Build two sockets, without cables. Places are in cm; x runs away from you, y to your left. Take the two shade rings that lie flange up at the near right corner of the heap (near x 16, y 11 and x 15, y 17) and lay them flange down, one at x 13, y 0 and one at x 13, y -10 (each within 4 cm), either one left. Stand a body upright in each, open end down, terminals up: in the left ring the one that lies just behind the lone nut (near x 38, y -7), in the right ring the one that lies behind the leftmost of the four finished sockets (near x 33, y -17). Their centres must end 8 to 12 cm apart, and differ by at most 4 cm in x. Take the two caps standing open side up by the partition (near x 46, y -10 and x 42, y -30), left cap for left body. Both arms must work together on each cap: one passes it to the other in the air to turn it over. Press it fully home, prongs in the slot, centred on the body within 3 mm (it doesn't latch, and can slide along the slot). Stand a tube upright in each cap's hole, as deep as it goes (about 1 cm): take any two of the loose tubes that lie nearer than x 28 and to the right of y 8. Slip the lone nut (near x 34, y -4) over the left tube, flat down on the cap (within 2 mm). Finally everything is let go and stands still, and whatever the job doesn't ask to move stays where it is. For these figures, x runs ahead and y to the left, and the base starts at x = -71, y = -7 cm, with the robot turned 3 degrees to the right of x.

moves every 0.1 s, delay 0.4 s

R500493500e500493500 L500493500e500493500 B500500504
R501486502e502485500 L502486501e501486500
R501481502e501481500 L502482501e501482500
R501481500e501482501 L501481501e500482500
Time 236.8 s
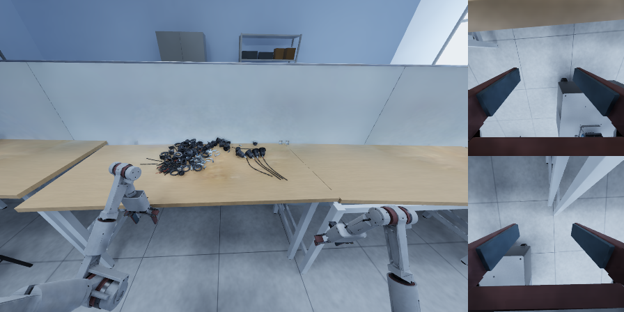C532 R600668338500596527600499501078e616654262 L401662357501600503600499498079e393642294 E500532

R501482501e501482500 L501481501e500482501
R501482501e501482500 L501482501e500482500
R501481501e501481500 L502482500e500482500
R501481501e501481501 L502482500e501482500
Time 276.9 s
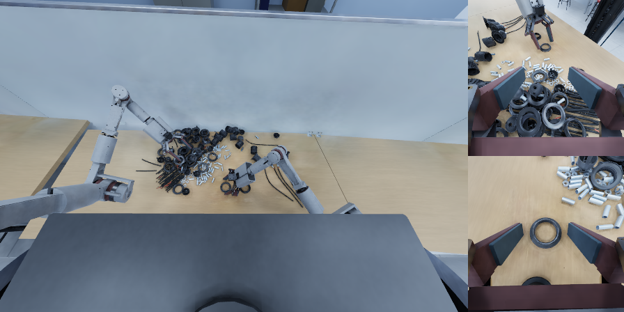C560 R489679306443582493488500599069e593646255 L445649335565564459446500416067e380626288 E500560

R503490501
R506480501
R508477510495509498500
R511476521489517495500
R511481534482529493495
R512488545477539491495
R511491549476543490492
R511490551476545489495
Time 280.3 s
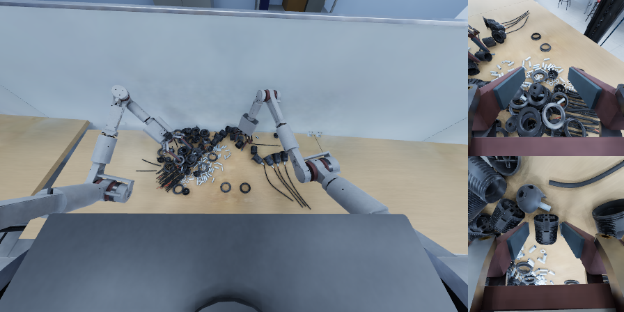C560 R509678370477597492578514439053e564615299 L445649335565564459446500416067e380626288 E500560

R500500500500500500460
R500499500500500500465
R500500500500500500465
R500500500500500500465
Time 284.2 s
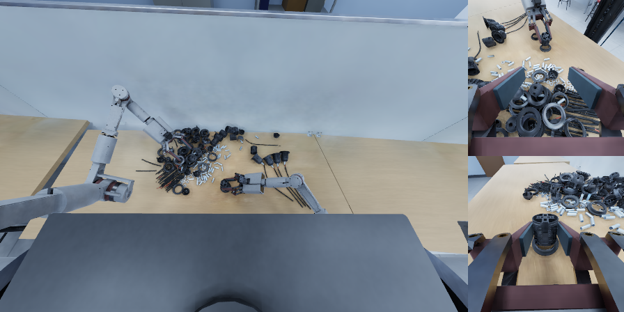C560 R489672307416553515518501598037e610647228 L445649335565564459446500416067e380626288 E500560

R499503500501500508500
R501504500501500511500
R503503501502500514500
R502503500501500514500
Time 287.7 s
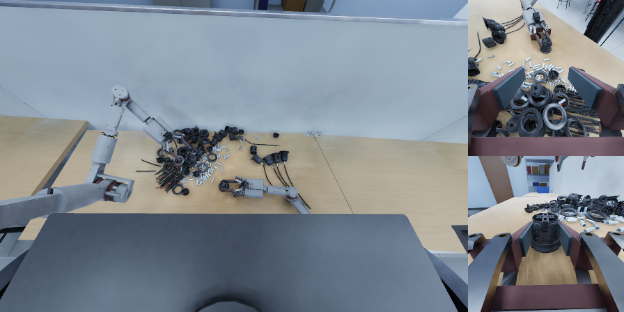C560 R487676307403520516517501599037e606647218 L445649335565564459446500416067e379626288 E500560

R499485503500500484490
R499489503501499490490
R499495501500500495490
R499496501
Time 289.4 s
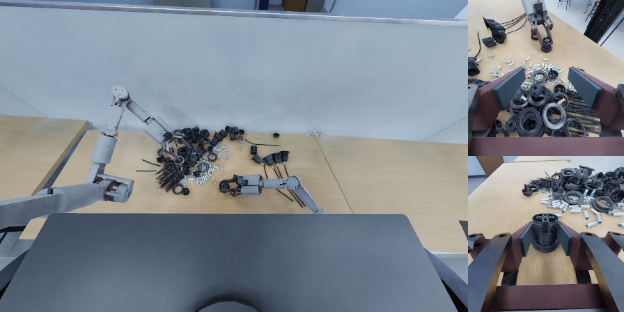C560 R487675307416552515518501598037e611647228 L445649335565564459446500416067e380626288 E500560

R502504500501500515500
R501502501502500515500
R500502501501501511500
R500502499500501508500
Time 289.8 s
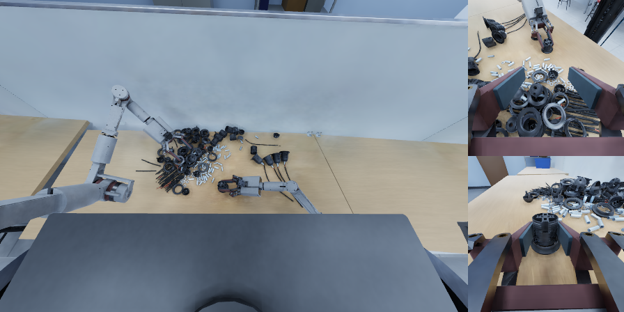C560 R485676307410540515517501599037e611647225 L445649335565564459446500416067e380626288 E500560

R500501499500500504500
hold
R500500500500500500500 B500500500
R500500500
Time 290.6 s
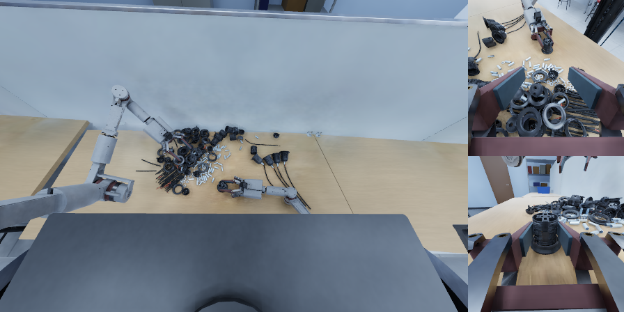C560 R485675307403520516517500599037e608647219 L445649335565564459446500416067e380626288 E500560

R501498502497500491500
R500499501497500489500
R498502501498500487500
R496501501500499492500
R494500502501499497500
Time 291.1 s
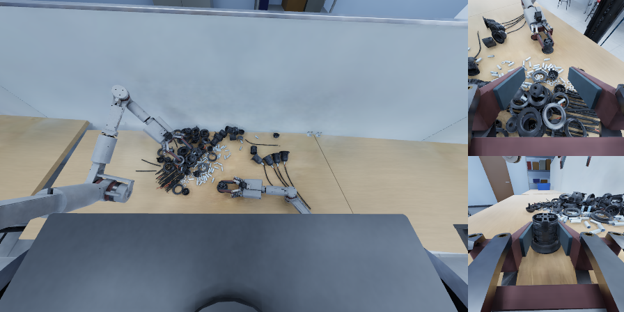C560 R485675307404525516517502599037e609647220 L445649335565564459446500416067e380626288 E500560

R496503501501500503500
R498503500501500509500
R500505499500500509500
R500503499500501507500
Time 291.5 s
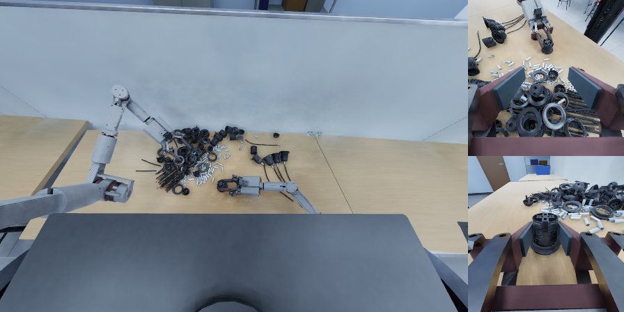C560 R484676307409538515517502599037e612646226 L445649335565564459446500416067e380626288 E500560

R500501500500501503500
hold
hold
hold
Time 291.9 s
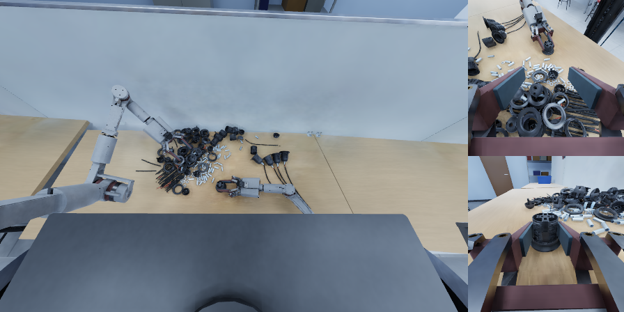C560 R483677307405528515516501599037e610647224 L445649335565564459446500416067e380626288 E500560

R500500500500500500522
R500500500500500500522
R500500500500500500517
hold
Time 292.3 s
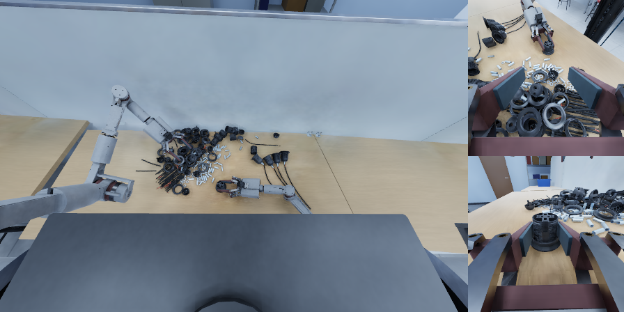C560 R483677307405527515516502599037e609647222 L445649335565564459446500416067e380626288 E500560

hold
hold
hold
hold
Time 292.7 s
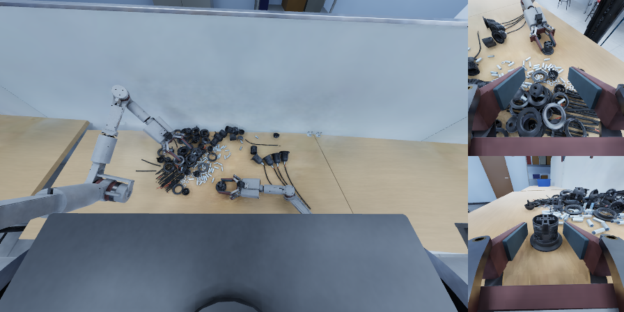C560 R483677307405527515516502599057e609647222 L445649335565564459446500416067e380626288 E500560

hold
R506493499
R512486498
R519482503505499497500
R524481507509498493500
R528484520518495485500
R530487533527492477500
R532488543533487472500
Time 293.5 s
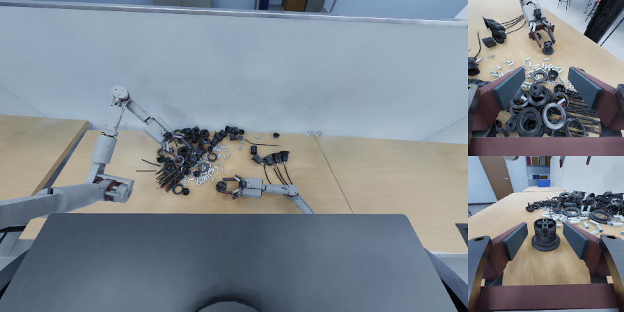C560 R486673307405527515516501599057e612646223 L445649335565564459446500416067e380626288 E500560

R533490547534483469500
R534489550532479468500
R533488549530476468500
R532487550527474468500
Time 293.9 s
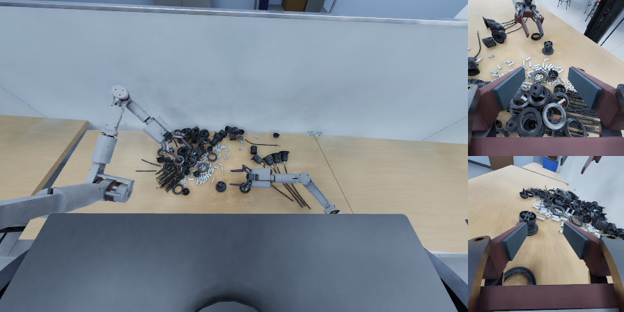C560 R498668316413547518502468595057e623643235 L445649335565564459446500416067e380626288 E500560

R532488549524472467500
R531488549520470468500
R529488547517469469500
R523493538511476476500
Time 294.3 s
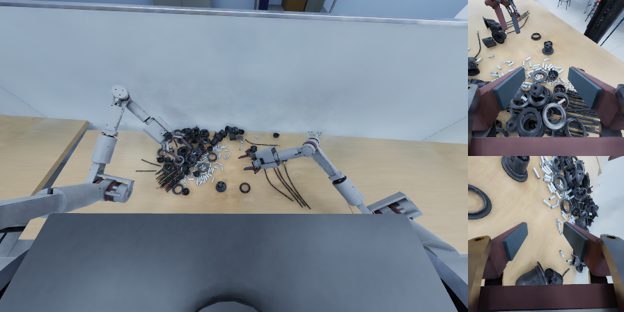C560 R513665335437575520451441565057e628634267 L445649335565564459446500416067e380626288 E500560

R516498528506482482500e481484525
R508503514503490490500e484501506
R499504503501497498500
R500503500
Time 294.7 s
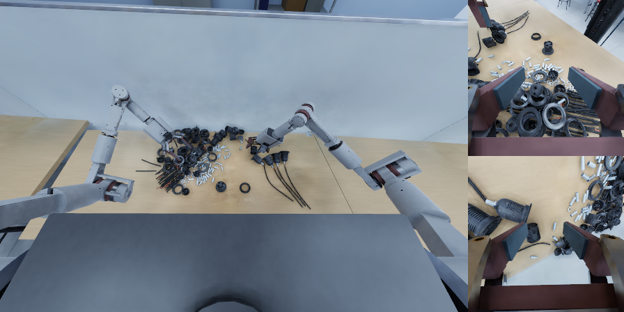C560 R526662354466592522409462518057e625618295 L445649335565564459446500416067e379626288 E500560

hold
hold
hold
R500507500500501498500
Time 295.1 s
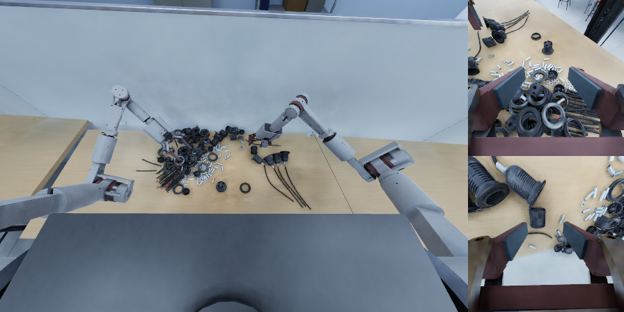C560 R529663359476594522403474504057e620615300 L445649335565564459446500416067e380626288 E500560

R500515499499503496500
R501522498499503494495
R501526499499503493495e479514494
R500523499499503494500e479516492
R497520497499502496500
R498514499
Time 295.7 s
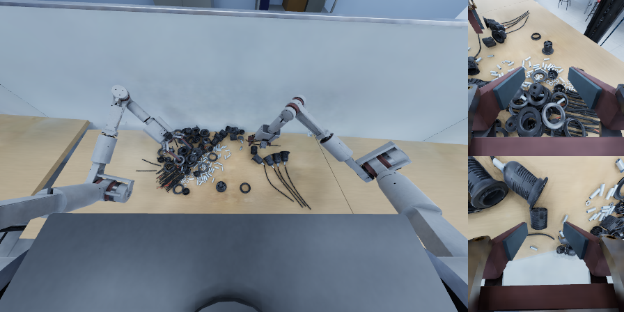C560 R529667360480595523403478507057e618616300 L445649335565564459446500416067e380626288 E500560

R498510500
R499506501e495507494
R500504500e495507493
R499502499500501500460
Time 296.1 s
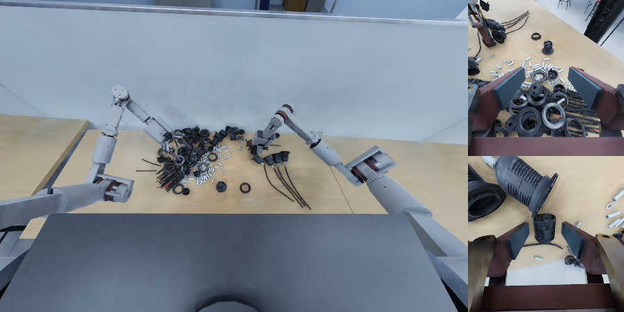C560 R530676359488597522402486510053e612620298 L445649335565564459446500416067e380626288 E500560

R500501500500501500460
R500500500500500500460
R500500500500500500465
R500500500500500500465
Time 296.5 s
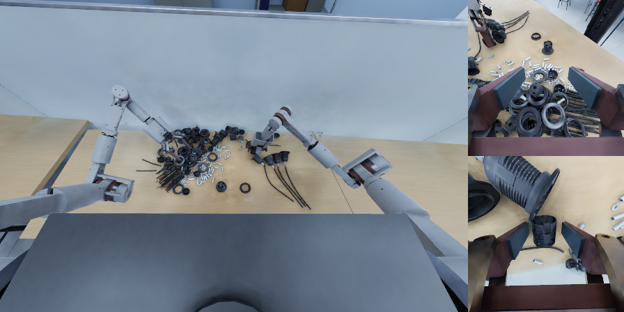C560 R529679359489597522402486511048e610622297 L445649335565564459446500416067e380626288 E500560

R500500500500500500465
hold
hold
hold
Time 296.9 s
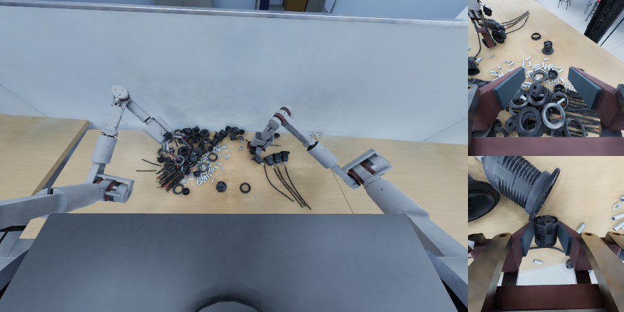C560 R529679360489597523402486511036e610622297 L445649335565564459446500416067e380626288 E500560

hold
R500492501 L514502511500492504500
R501485502 L528505522500485508500
R498473496499506506490 L542506530501479509491
R495462489498512511490 L550508536501474510491
R492454475496521518490 L553508537501473508487
R489450464493528524490e504523469 L554508537501473507493
R489456458489530527490e500530459 L554509536501472506493
R487463455487531528490 L555508536502472504500
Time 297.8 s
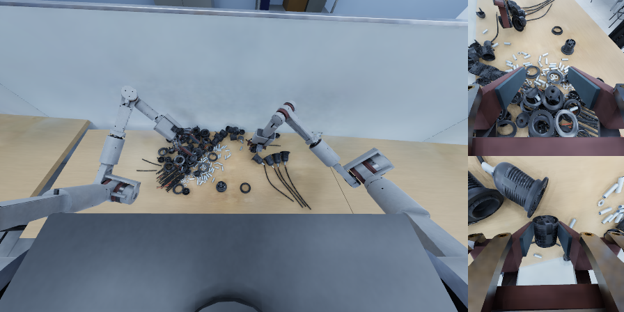C560 R529671358485596522403481518036e611622296 L457652346565573476471495404063e387628288 E500560

R487477454484530528490 L555508536502472502500
R488489453481529528490 L555508536502472501500
R488505453477527528490 L555508535503472499500e535499495
R487516452475526528490 L555508534503473498500e529496498
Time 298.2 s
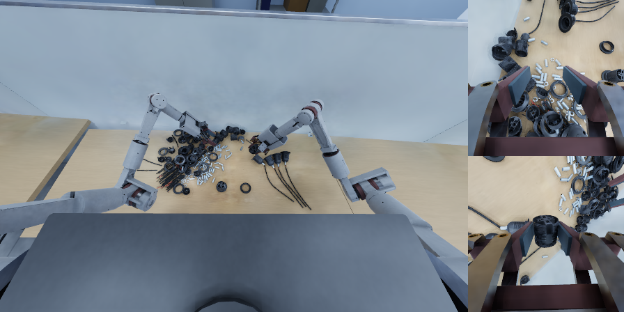C560 R524651343461589522432456558036e612631283 L479656363560580506515495401051e405632286 E500560

R489529453473523526490 L541512527503480499500
R489536454472520525490 L534511521503485498500
R492536465477515519490 L519510511501492498500e500496507
R494532473484509513490 L509508503e482496515
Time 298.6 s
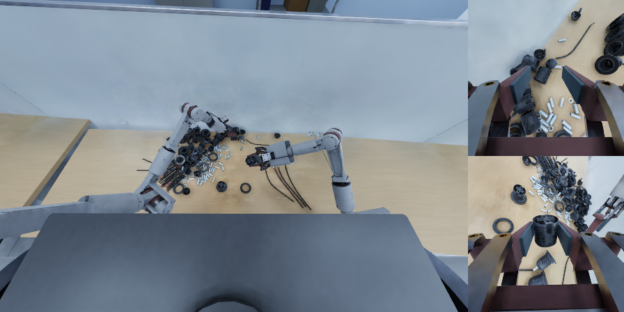C560 R518648324434573520483460590036e609643253 L501660380551579534557499418050e422632283 E500560

R497520487492504506490 L498505503
R499511494497501502490
R500503500 Le488497509
Le488497509
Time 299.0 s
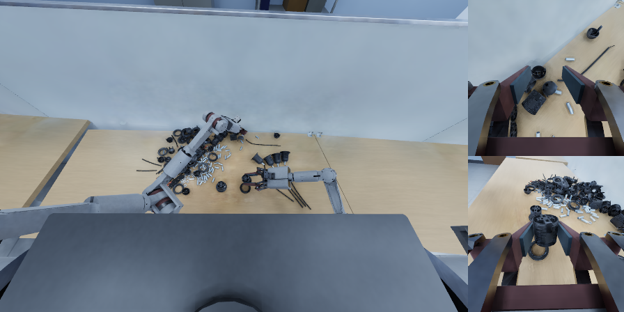C560 R514661308418555517516494599036e605646218 L514665387546577544571499429050e429631283 E500560

L498500501
hold
hold
hold
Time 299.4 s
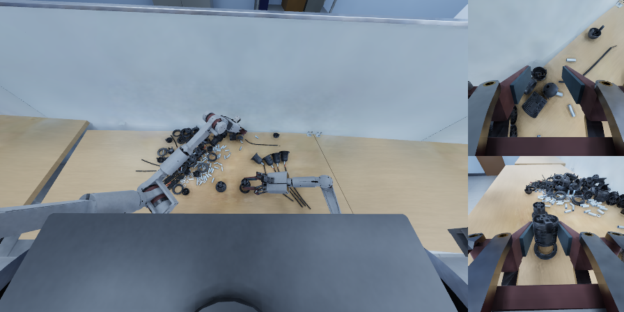C560 R513665306417553516518499598036e604645212 L513665388546577545571499429050e425630286 E500560

hold
hold
hold
hold
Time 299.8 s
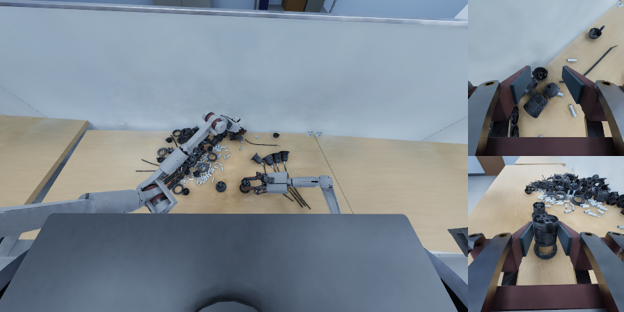C560 R513665306417553516518499598036e604645212 L513665388546577545571500429050e424630287 E500560

R500507499499501500505
R500515499498501501500
R499519499
R499520500498500501500
R498515500
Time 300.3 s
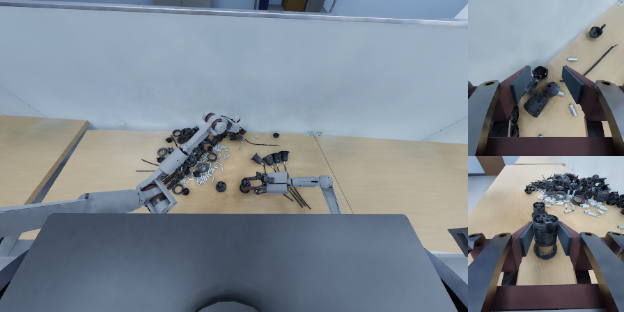C560 R513666306417553516519499598036e604645212 L513665388545577545571500429050e424630287 E500560

R497511500
R496506501500500502500
R496503502500500504500
R497503501501500508500
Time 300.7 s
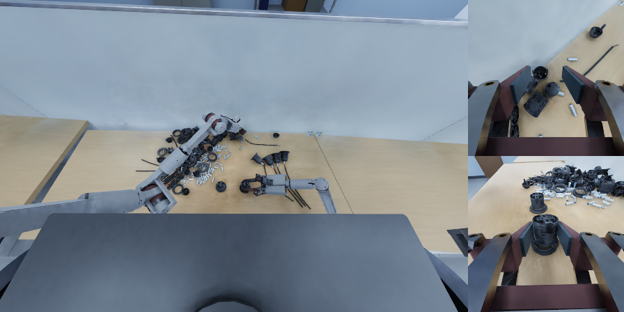C560 R514673307416552516519502598036e603645210 L513665388545577545571500429050e424630287 E500560

R498503501502500512500
R496503500501501513500
R494502501501501513500
R494501500501500510500
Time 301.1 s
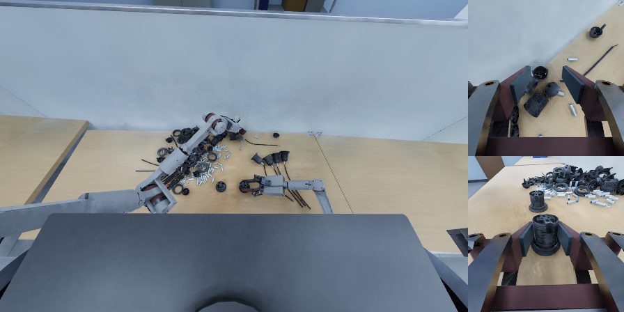C560 R512675307413548515519502598036e601645210 L513665388545577545571500429050e423630287 E500560

R495501500501500507500
R497500500501500503500
hold
hold
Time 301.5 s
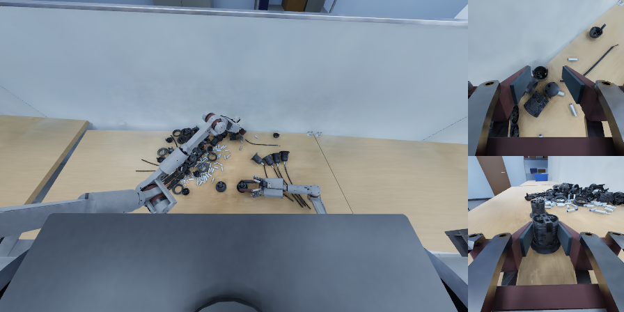C560 R510676307406530517518503598036e599645207 L513665388545577545571500429050e424630287 E500560

hold
hold
R500500500499500500522 L501504502500497500484
R500500499499500500522 L502508503500496500484
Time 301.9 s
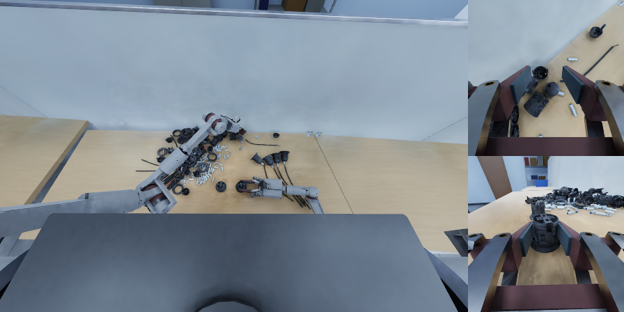C560 R509676307405526517518502598036e597645207 L513665388545577545571500429050e424630287 E500560

R500500500500500500517 L507511502500495500478e497496506
L509513503500494501488e496495509
R508491498 L504514504500496502493
R516482497 L502514504500496500500
R519481497 L502512503e493497507
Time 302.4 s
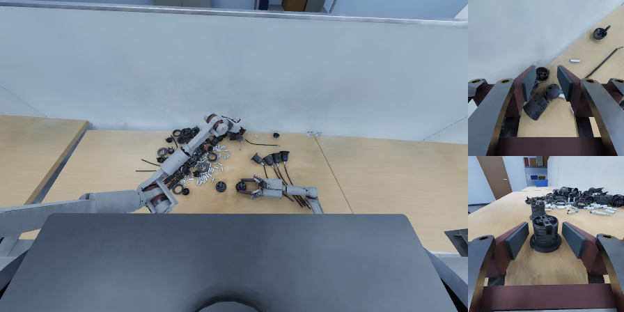C560 R509676307405526517518503598056e597645207 L514667389544577547574499433033e425630287 E500560

R517482497 L503509501e489494512
R509490498 L500505503
R503498500 L500503502
L500502500500500500477
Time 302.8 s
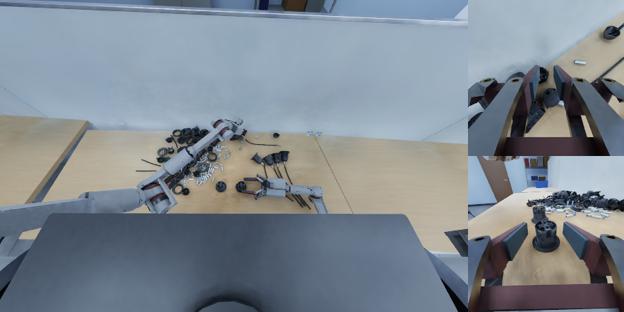C560 R512672306405526517518503598057e599645206 L516673391540577550578500438023e424629288 E500560

L500501500500500500477e496498504
L500500500500500500487e496497505
hold
hold
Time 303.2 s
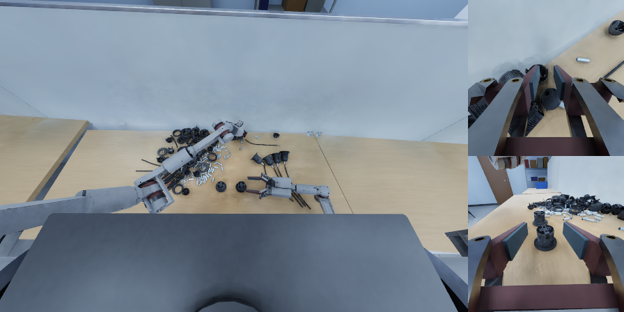C560 R516668306405526517519503598057e602644205 L516675391540577550578500438018e422628291 E500560

hold
hold
hold
hold
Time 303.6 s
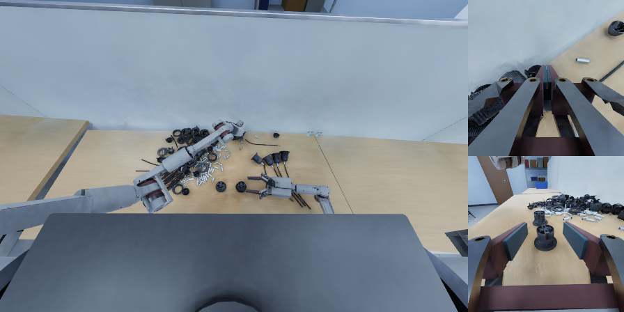C560 R516668306405526517519503598057e602644206 L516675391540577550578500438001e421627292 E500560

hold
R496486509490505497500 L500492498
R492473519480510495500 L500484496
R488459527476515493500 L498477491497497493500
R492472519484511495500 L498485493497497493500
R491465522482513495500 L495486491495496491500e484504498
R488457530470522493500 L490481479486490476500e472515484
R483441540471526493500 L484479472479486464500
R483442540473528494500 L479484469471485461500
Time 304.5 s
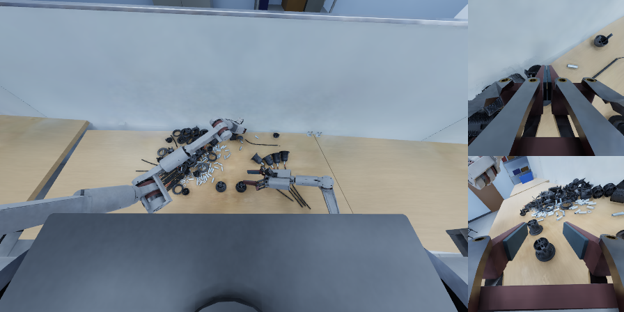C560 R513658313411539522535529589057e599646213 L517668389543575550579495439001e419628291 E500560

R482442538476529495500 L479484468466486461500
R483457528482522497500 L479482468463489463500
R483470521489516499500 L479482467461491464500
R489489511494509499500e497492526 L478481469458495467500
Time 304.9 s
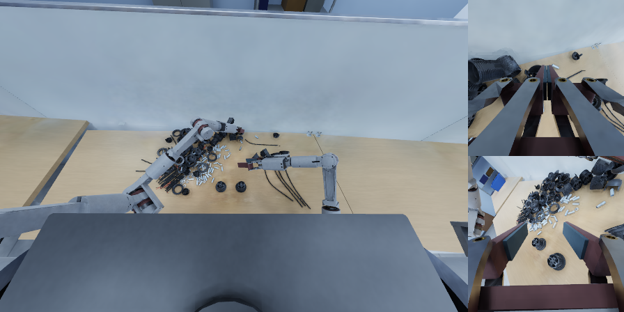C560 R509642325425559528564556553057e585647234 L513660379564566540576450459001e410634282 E500560

R491497504e514499514 L478483468455499469500
R499503502 L478481470454502473500
R500502500 L479481469453506475500e504500497
L480482471455510479500e505498505
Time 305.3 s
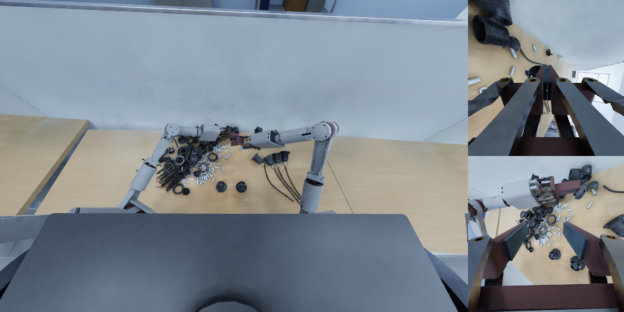C560 R503627335437570533577562516057e566641257 L505652365590539520537408512001e403641269 E500560

Re513501507 L482481473457513481500
Re516501508 L487486481469511488500
R502500501 L491492488480508493500
L496496494491504497500
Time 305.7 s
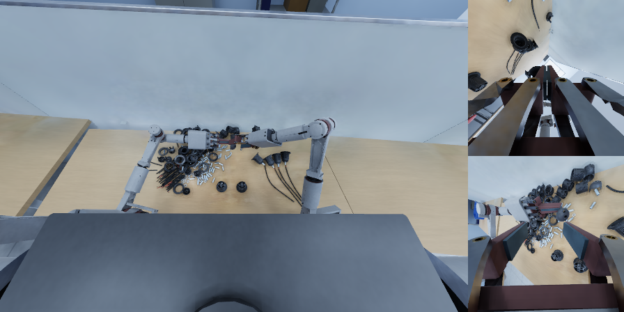C560 R502628336438570534578561516057e570641260 L497645350600507498506431572001e402642266 E500560

hold
hold
hold
hold
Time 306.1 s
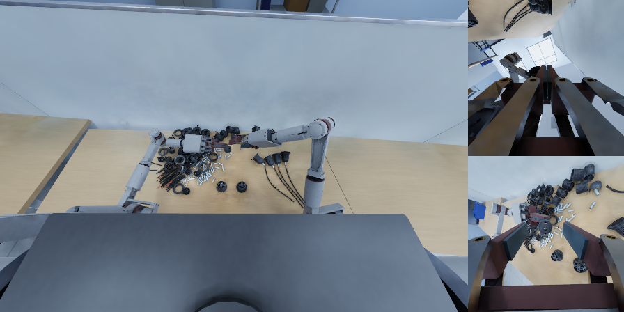C560 R502628336438570534578561516057e572641262 L492639342598486485509465593001e402641269 E500560

hold
hold
hold
R496506499499500500494
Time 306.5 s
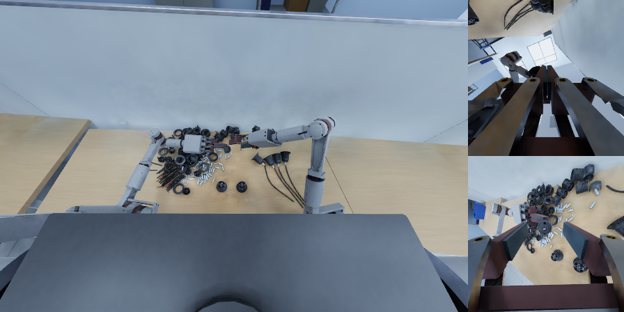C560 R502628336438571534578561516057e573641262 L492639342598486485510466593001e402641269 E500560

R492512499499500501494
R488515498499500501492
R486518498
R487516499e507503494
R489514500e509502498
R492510502
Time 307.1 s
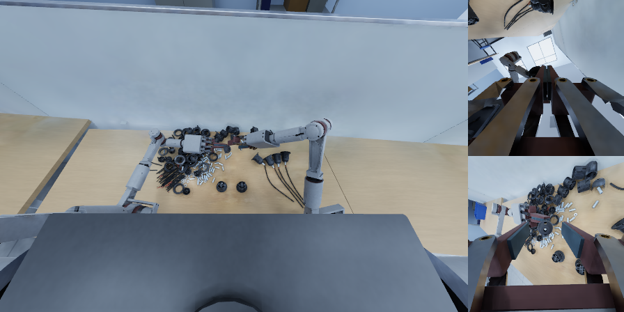C560 R500630336437570534577562515052e573642260 L492639342598486485510465593001e402641269 E500560

R494506502
R496504502
R498502501
R499501500499501500460e506500503
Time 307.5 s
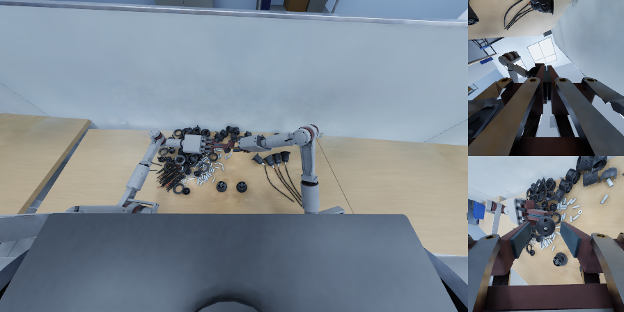C560 R495636336437570533577562515049e575643257 L492639342598486485510465593001e402641269 E500560

R499500500499501500460e506500504
R500500500500500500463
R500500500501500500466
R500500500500500500466
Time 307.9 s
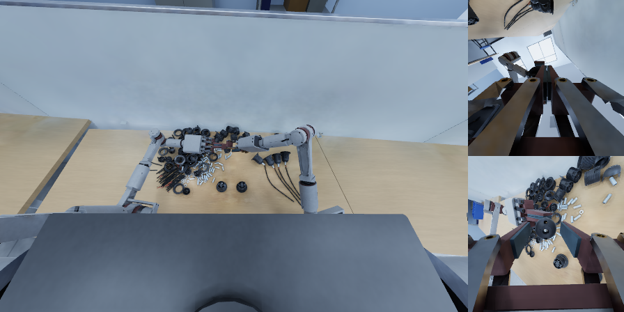C560 R493638337437570533577562514043e575643257 L492639342598486485510465593001e402641269 E500560

R500499500500500500466
hold
hold
hold
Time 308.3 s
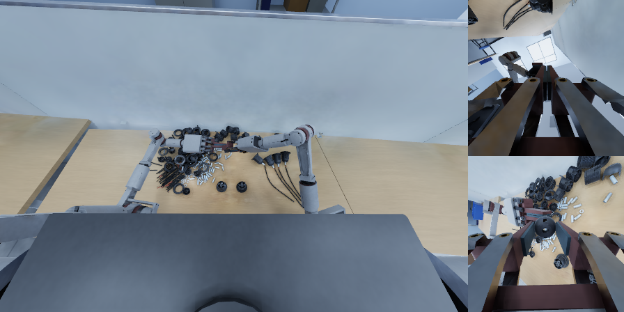C560 R493638337437570533577562514035e576643258 L492639342598486485509465593001e402641269 E500560

hold
L500500500500500500530
L500500500500500500530
L500500500500500500523
L500500500500500500506
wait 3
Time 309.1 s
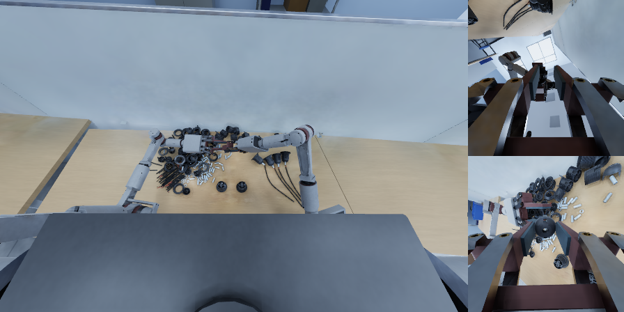C560 R493638337437570533577562514035e576643258 L492639342598486485509465593026e402641269 E500560

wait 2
L490500502
L480501503
R499503493501493494490 L469504508502499510500
R499506487503487488490 L462506512504499519500
R499507483505480483490 L454508518507500532500
R499509478505476479490 L451511523509501542500
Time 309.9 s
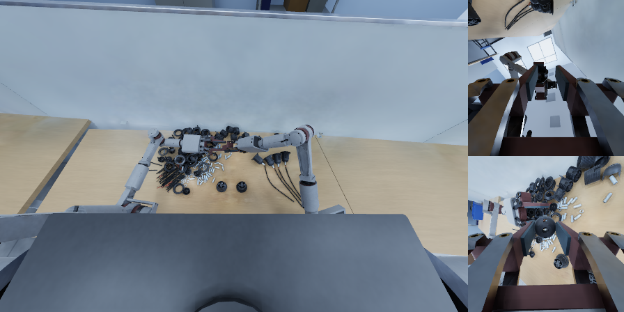C560 R493638337437570533577562514035e576643259 L489639342598486484510465593029e399640270 E500560

R499509478504474479490 L448509526511502546500
R499509478503472480490e497478542 L448509526510502548500e469459547
R499509478501471482490e495477539 L448508527510502549500e483456549
R499509478500470483490 L450506528510502548500
